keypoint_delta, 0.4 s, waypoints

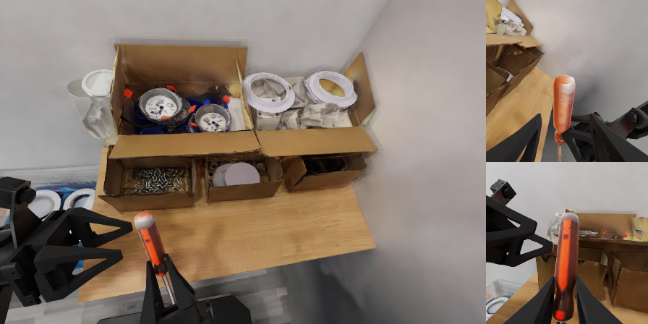R -73 369 27, -39 -17 90, 92 -3 39, 22. L -125 330 54, 98 -3 19, 13 -61 -78, 51. Camera 503, 12 86 50, 99 -14 0

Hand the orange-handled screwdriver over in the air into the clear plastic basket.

R500500500520500509480501491 L541502511499500505501495498
